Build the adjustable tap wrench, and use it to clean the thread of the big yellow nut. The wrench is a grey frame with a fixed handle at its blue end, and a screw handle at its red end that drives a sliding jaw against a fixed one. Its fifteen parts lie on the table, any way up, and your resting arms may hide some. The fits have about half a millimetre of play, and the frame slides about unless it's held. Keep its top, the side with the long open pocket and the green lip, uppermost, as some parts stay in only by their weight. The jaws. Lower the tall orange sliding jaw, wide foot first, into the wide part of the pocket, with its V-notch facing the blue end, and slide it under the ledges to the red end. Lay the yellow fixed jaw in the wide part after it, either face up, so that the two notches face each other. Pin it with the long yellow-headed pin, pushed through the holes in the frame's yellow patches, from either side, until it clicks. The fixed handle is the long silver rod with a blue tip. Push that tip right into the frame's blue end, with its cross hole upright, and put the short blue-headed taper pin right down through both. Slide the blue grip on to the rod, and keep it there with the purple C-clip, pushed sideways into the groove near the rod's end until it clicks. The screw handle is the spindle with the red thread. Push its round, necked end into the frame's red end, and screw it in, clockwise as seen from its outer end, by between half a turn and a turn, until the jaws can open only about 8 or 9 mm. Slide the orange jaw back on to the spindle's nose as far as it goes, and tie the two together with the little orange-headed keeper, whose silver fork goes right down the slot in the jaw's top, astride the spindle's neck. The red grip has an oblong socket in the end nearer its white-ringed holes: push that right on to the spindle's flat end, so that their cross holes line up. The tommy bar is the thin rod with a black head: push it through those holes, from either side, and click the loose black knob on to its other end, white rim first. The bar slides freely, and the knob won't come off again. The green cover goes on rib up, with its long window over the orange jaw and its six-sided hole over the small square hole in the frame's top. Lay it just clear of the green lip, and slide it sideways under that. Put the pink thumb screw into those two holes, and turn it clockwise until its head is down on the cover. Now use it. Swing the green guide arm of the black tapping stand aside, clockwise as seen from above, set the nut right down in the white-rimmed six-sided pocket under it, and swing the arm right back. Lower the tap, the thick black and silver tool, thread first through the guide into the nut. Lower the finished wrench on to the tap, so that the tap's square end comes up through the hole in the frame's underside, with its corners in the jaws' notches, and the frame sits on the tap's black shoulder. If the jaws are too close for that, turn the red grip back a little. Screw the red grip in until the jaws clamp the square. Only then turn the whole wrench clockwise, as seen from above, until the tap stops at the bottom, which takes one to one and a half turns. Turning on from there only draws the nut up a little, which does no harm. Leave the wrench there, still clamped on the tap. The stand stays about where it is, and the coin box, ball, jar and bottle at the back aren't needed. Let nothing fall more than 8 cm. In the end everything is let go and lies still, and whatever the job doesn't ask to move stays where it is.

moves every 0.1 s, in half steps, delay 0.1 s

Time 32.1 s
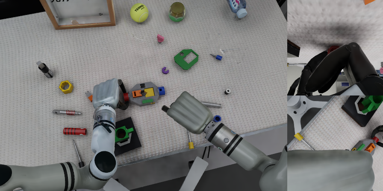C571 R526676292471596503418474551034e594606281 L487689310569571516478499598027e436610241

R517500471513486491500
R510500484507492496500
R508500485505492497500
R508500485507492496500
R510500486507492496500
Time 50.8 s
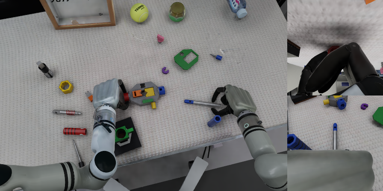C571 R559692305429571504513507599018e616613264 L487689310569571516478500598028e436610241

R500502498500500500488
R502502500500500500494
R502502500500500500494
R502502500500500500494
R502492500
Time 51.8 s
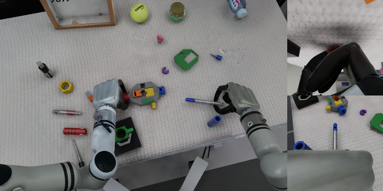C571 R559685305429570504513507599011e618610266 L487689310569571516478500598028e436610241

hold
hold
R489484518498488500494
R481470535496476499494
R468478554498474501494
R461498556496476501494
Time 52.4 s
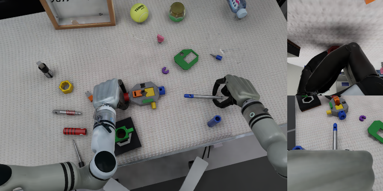C571 R557682310429570495502509600011e619602270 L487689310569571516478500598028e436610241

R469502544498482500494
R472510532498486500494
R471520526498488501494
R472518522498488501494
R476516515498490501494
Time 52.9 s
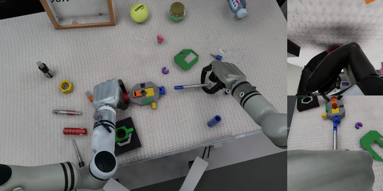C571 R549684320431570484488511599011e615596276 L487689310569571515478500598028e436610241

R485508511
R487508503500494500494
R487512503
R487512501500494500494
R488512499
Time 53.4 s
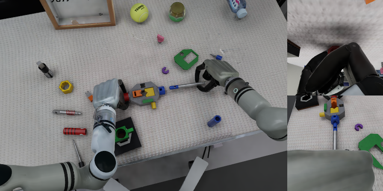C571 R546687322432570480483512598011e613597278 L487689310569571515478500598028e436610241

R489512502498496501494
R487512501498496501494
R491510502500496500494
R492504498
hold
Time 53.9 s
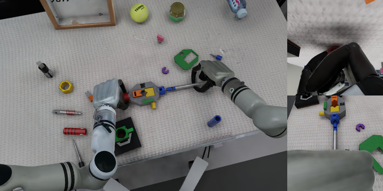C571 R544690322432570477480513597011e611599278 L487689310569571515478500598028e436610241

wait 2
R494500501502498500494
R492502500504498501494
R490502500
R490502498
R488500499
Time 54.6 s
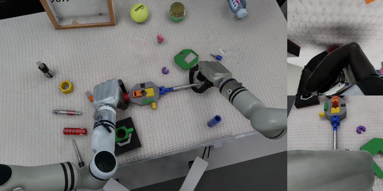C571 R542690322432570477479511597011e611600278 L487689310569571515478500598028e436610241

R486500499
R490500498
R495500497
R497500497
hold
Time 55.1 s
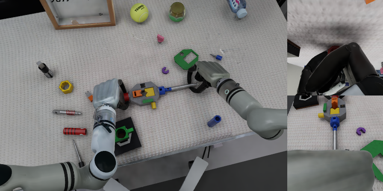C571 R541690322432570478479511597011e609601278 L487689310569571515478500598028e436610241

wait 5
R490500498
R480500497502500500494
R486500497
R490500498502500499494
R488500499
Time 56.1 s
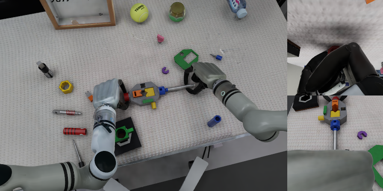C571 R538690321432570478479510597011e607602279 L487689310569571515478500598028e436610241

R486500499502502500494
R488500499
R488500499502500500494
R488500499
R490500500502500500494
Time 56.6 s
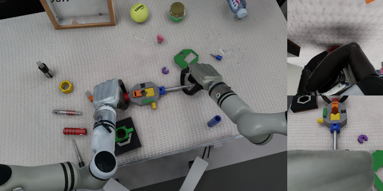C571 R535690320432570480480508598011e605604279 L487689310569571515478500598028e436610241

R492500500
R494500499
R494500499
R494500499
R494500499
R494500499
R494500499
R494500499
R494500499
R494500499
R494500499
R494500499
R494500499
R496500499500498500514
R498500500500500500508
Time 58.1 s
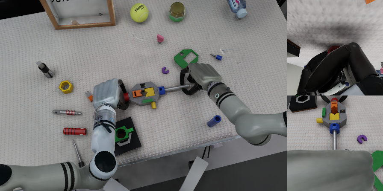C571 R534691321432571481480508598011e605604279 L487689310569571515478500598028e436610241

R498498500500500500516
R500494500500500500514
R502468500500500500508
R505442505
R521436524510514500505
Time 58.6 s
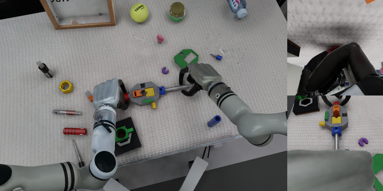C571 R534686319432570479479508597020e605603279 L487689310569571515478500598028e436610241

R540442537516528500505
R554464540515528499505
R557480545512522501505
R560486548512520501500
R541488533509512498500
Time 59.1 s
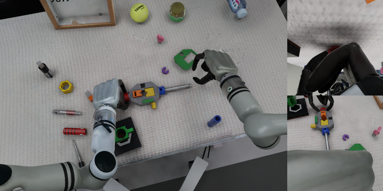C571 R544676328429571500498497600023e609600279 L487689310569571515478500598028e436610241

R540496530507510498505
R550498541508514500505
R564498551510518500500
R539498532506510499500
R538504530507512498500
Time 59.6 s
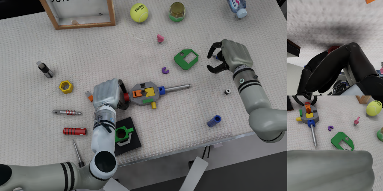C571 R555675337430570513510491599024e612601277 L487689310569571515478500598028e436610241

R543508535508514500500
R547510534508516500500
R537508527508512500500
R520506517506506499500
R518510513504508499500
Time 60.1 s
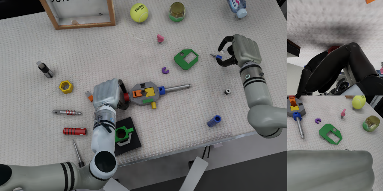C571 R564677344432569525520484597024e612605275 L487689310569571515478500598028e436610241

R516514510504510499500
R514514510506510499500
R512510509506508499500
R510510509504506499500
R512510509504506501500
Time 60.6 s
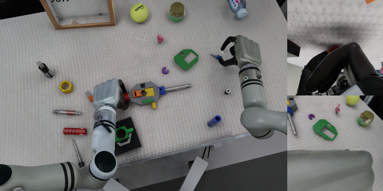C571 R567680347434568533526480594024e609609273 L487689310569571515478500598028e436610241

R512508509504508501500
R511508507504508499500
R507504504
R503500503
R503498503
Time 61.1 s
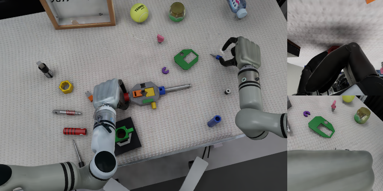C571 R568682348436567537531478593024e606613272 L487689310569571515478500598028e436610241

R503498503
R503498503
R503498503
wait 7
R502520500
R502542500500498500500
R497550495
R497544495
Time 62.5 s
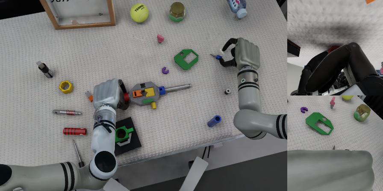C571 R570686349436567538531477592025e605615271 L487689310569571515478500598028e436610241

R497526497498498500488
R493514496498498500488
R496506499500500500480
R496504499500500500484
R497502497498500500491
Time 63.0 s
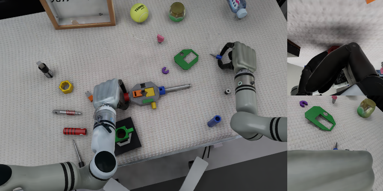C571 R569691349436567538530477592013e602618270 L487689310569571515478500598028e436610241

R497502497498500500491
R499504498500500502491
R500492498
R499482498
R501464502
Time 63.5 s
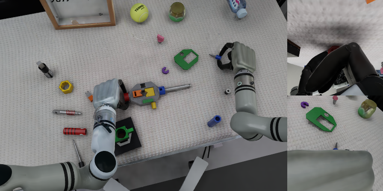C571 R568690348436567537530478593013e603617270 L487689310569571515478500598028e436610241

R503456503
R503470503
R502490500
hold
hold
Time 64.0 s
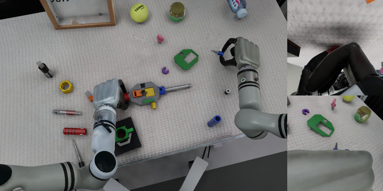C571 R569684349436567537530477593013e606614272 L487689310569571515478500598028e436610241

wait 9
R498498500503490488491
R495498497506478477491
R485494494507474473491
R480494491507474473491
R469490484507474473491
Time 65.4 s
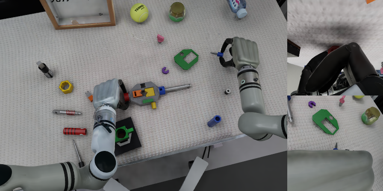C571 R567683347442576531513471595013e606612273 L487689310569571515478500598028e436610241

R467488482507474473491
R460486480508474475491
R458484479508474475491
R451484474506474475491
R451484474506474475491
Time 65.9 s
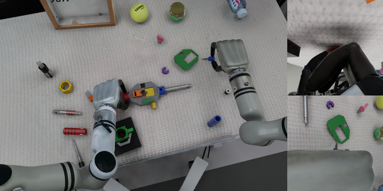C571 R558680342457587524483466592013e604609276 L487689310569571515478500598028e436610241

R447484471506474475491
R446482470508474475491
R442482469508474475491
R444484470506474475491
R442484467506474475491
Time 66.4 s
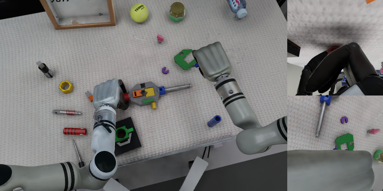C571 R545676334474594522454468583013e599605281 L487689310569571515478500598028e436610241

R444486468506476475491
R442488467506476477491
R442490467506474475491
R446492468506474475491
R446494468504474474491
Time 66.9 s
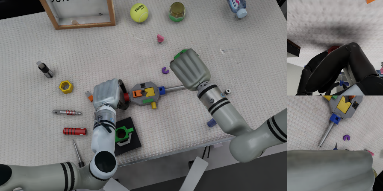C571 R531673326493597525430478568013e590601285 L487689310569571515478500598028e436610241

R452496470504474474491
R455498473504476476491
R475500486503486486491
R477500486503484486491
R477502484505482481491
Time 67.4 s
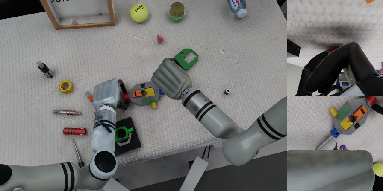C571 R522672320507596529415491553013e581595288 L487689310569571515478500598028e436610241

R477502486502484484491
R484506490502486484491
R487506493504484484491
R486506490503484486491
R489504493503488488491
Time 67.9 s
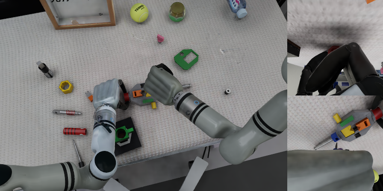C571 R517673318517593534408502540013e576591289 L487689310569571515478500598028e436610241

R491508494503488486491
R495512497505484481491
R495510497504484483491
R496504501502492492491
hold
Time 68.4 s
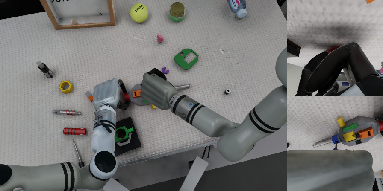C571 R516675316525589539405514529013e572588289 L487689310569571515478500598028e436610241

hold
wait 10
R502502500499500498491
R502504500
R500508500
R500512500
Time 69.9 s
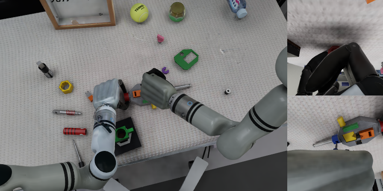C571 R516675317526589539405515529013e571587289 L487689310569571515478500598028e436610241

R500516498
R500516498
R499516496
R499516496
R499510496
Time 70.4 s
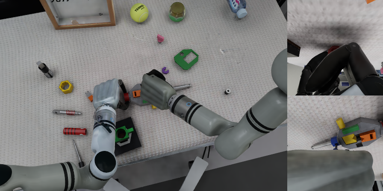C571 R516678317526588539405515529013e571590289 L487689310569571515478500598028e436610241

R500504498
hold
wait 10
R500506500
R500512498
R500514498
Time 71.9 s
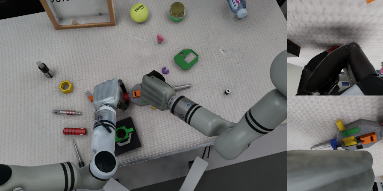C571 R516680317526589539405515529013e571591288 L487689310569571515478500598028e436610241

R499512498
R499514498
R500514498
R500508498
R500506498
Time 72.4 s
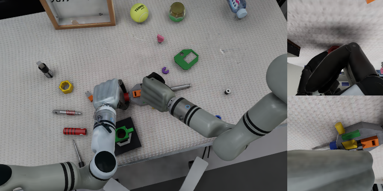C571 R516683317525588539405515529013e571594288 L487689310569571515478500598028e436610241

R500506498
R500506498
R500504498
R501504496
R501506496
R500506498
R500504498
R501504496
R501506496
R501506496
R501504496
R500504498498500500514
R500502498500500500509
R499500496500500500520
R499496494498500500518
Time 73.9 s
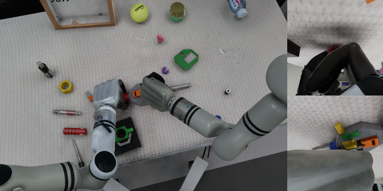C571 R516683317525588539405514529017e571593288 L487689310569571515478500598028e436610241

R499470496498500500510
R500442502
R515424487510494502500
R535418467517488504500
R546446456516490504505
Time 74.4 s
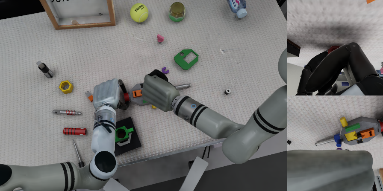C571 R518671314523587543404513526027e573587289 L487689310569571515478500598028e436610241

R549468459511494505505
R551480451509494504500
R530488470506496501500
R528496470503498503500
R543494459507496504500
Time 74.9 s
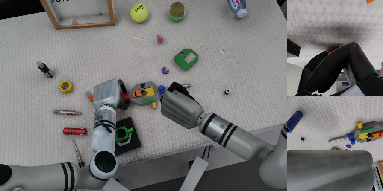C571 R529664304518583553403508521028e581591289 L487689310569571515478500598028e436610241

R553498445506494501500
R530498468
R530502470503496503505
R545504460507494504505
R556508450507494504500
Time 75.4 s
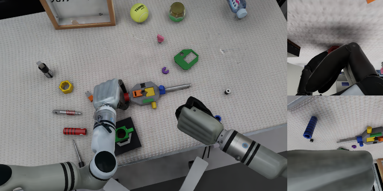C571 R539663294514580559402506516029e588600286 L487689310569571515478500598028e436610241

R532504471
R529510474504498501505e549524475
R538514472508496502505e561526468
R543520469506496501500
R532514477506496501500
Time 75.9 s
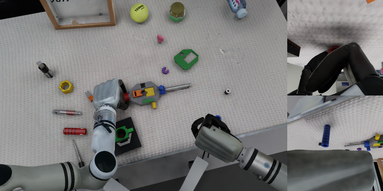C571 R549666286510576564401503512031e599608279 L487689310569571515478500598028e436610241

R518508486
R512512493506498501500e529506482
R511516498505496503500e529506480
R512516501504496501500 L498500501
R510512502506498501500
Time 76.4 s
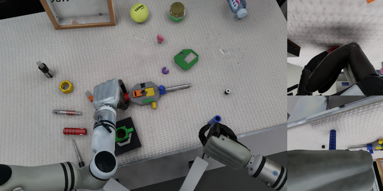C571 R554670283507574567400501509031e605612274 L487689310569571515478500598028e436610241

R507512498504498501500 L496500501
R507512498 L496500501
R506512499504498501500 L496500501
R506510499e515504487 L495500503
R502504499e515500491 L495500503
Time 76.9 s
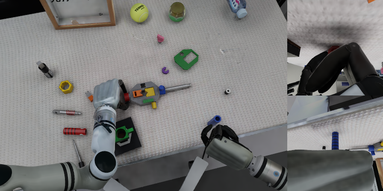C571 R556673283505571570400501507032e607614271 L487689310569571515478500598028e436610241

L495500503
L495500503
L495500503
L495500503
L495500503
L496500501
L495500503
L495500503
L495500503
L495500503
L495500503
L495500503
R501514515 L495500503
R499528531 L495500503
R500530533 L495500503
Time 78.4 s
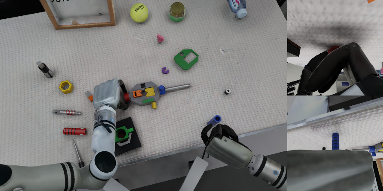C571 R556676285505571570400500507032e608614270 L487689310569571515479500598028e436610241

R500526527 L495500503
R498516516502500500487 L495500503
R498506508502500500487 L495500503
R498504501500500502473 L495500503
R500502500500500500478 L495500503
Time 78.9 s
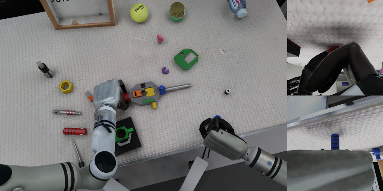C571 R556680290505570571400500507023e607615270 L487689310569571515479500598028e436610241

R499502498500500500485 L495500503
R499502498498500500485 L495500503
R499502498498500500485 L495500503
R500492498 L495500503
R500480500 L495500503
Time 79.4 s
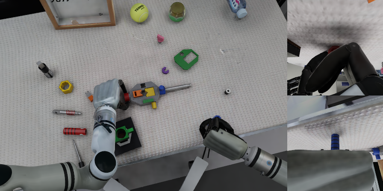C571 R556680290505571571400500507020e607615271 L487689310569571515479500598028e436610241

R500464502 L495500503
R500452502 L495500503
R501468502 L495500503
R501490502 L495500503
L495500503
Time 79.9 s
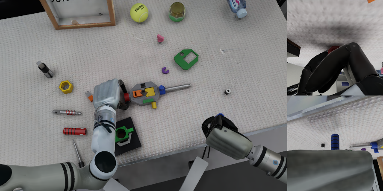C571 R556673290505571570400500507020e608610274 L487689310569571515479500598028e436610241

L495500503
L495500503
L495500503
L495500503
L495500503
L495500503
L495500503
L495500503
L495500503
L495500503
R499494504491508510490 L495500503
R501490506482514522490 L495500503
R503490513479518526490 L495500503
R504492516480518524490 L495500503
R507496522478518523490 L495500503
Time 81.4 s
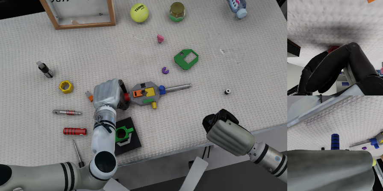C571 R556671291499580560402486517020e609610273 L487689310569571515479500598028e436610241

R508498527478518523490 L495500503
R508500533480518522490 L495500503
R508502533480518522490e517488496 L495500503
R509504537480516522490e517488496 L495500503
R509508539480516524490 L495500503
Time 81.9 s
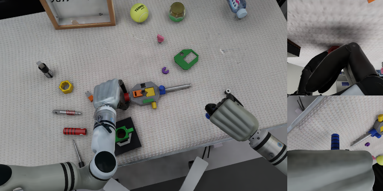C571 R557671298488589543412470537020e611608273 L487689310569571515479500598028e436610241

R508510541480518522490 L495500503
R508512541478518521490 L495500503
R508514543480518522490 L495500503
R508514545480516522490 L495500503
R506516543478516521490 L495500503
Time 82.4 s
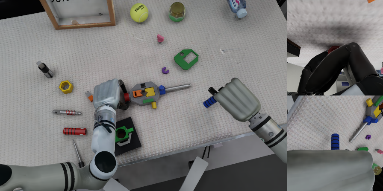C571 R559674308472592527427461556020e613606273 L487689310569571515479500598028e436610241

R506518543480518522490 L495500503
R505520540480518522490 L495500503
R504522536478516521490 L495500503
R500524533478516523490 L495500503
R498524533478518523490 L495500503
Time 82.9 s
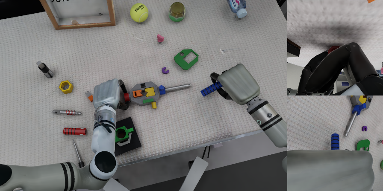C571 R560679318455588514446460574020e612606274 L487689310569571515479500598028e436610241

R495526528478518523490 L495500503
R494524523478516521490 L495500503
R497516514486510513490 L495500503
R496514509489508512490 L495500503
R494518509486510515490 L495500503
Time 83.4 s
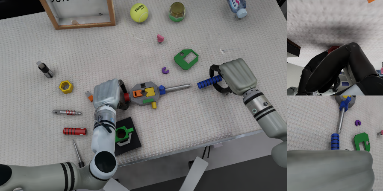C571 R559684324440580507463465586020e611607273 L487689310569571515479500598028e436610241

R494518507486510513490 L495500503
R497512503492506508490 L495500503
R496510501492506508490 L495500503
R496512501489508510490 L495500503
R494514501489508512490 L495500503
